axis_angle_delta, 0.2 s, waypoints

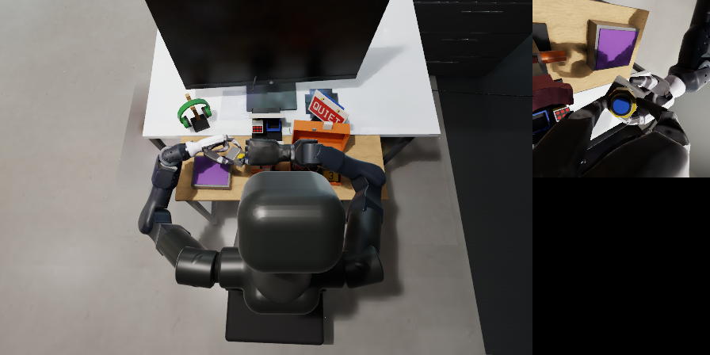R 337 104 256, 26 62 -74, -20 78 59, 33, tips 16 92 172, 17 141 186, 0 92 117, -19 97 119, -36 103 117. L 362 135 229, -53 -84 -15, 83 -54 10, 45, tips -4 88 165, -3 150 177, 10 97 113, 24 100 112, 41 104 109. Camera -16 19 1138, 31 1 -95, 0 -100 -1

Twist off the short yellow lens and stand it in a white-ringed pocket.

right position: 0.1 -0.3 0.6; rotation: -0.49 -0.72 0.49 6.2; gripper: 0.0; thumb: 0.0 0.0 0.0; index: 0.0 0.0 0.0
left position: 0.4 0.1 0.2; rotation: 0.62 0.65 -0.43 3.4; gripper: 0.0; index: 0.0 0.0 0.0; little: 0.0 0.0 0.0
